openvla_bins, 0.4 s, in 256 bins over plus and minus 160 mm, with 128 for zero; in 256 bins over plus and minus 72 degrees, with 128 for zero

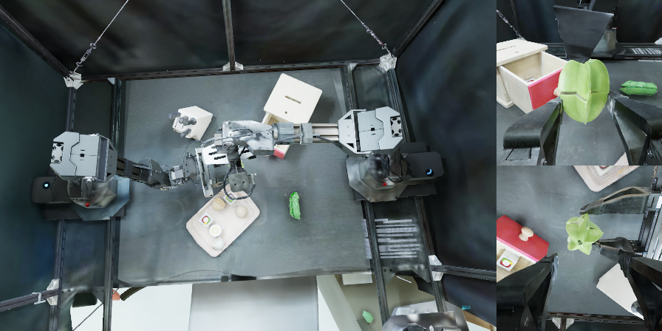R -41 -22 873, 2 24 97, -98 22 -3, 61. L -44 1 939, 98 -21 5, 22 95 -24, 41. Camera 1030, 0 -24 -97

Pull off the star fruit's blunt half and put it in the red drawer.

128 134 145 128 128 128 255 128 128 128 128 128 128 81
